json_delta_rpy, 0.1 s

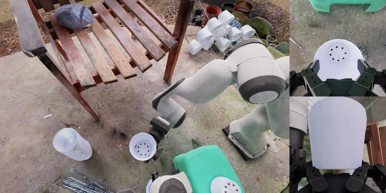R 117 129 278, -40 77 49, 88 47 -2, 62. L -32 116 209, 1 3 -100, -99 11 0, 79. Camera 18 156 969, 42 -22 -88, -45 -89 0

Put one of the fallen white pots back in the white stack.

{"left": {"position": {"x": -0.1, "y": 0.5, "z": -11.8}, "rotation": {"roll": 0.1, "pitch": 0.1, "yaw": 0.0}, "grip": 0.93}}
